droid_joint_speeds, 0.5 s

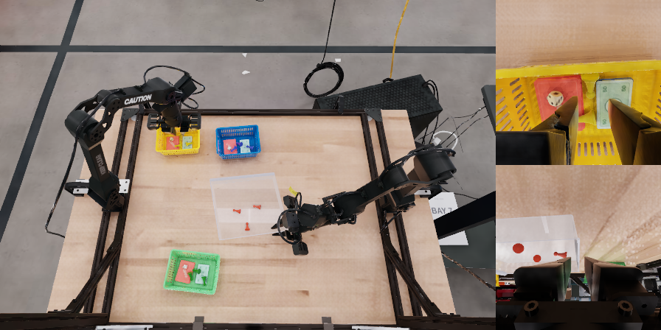R joints 17 98 32 27 5 8, -96 -76 46, -12 77 -63, -99 -13 3, 15. L joints 54 107 69 -52 0 -38, 259 263 46, -1 1 -100, 2 -100 -1, 19. Camera -315 5 1036, 41 1 -91, 1 -100 -1

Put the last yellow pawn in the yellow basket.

[0.00, -0.24, -0.01, -0.23, 0.00, 0.00, 0.50, 0.00, -0.08, 0.15, -0.22, 0.00, 0.00, 0.63]
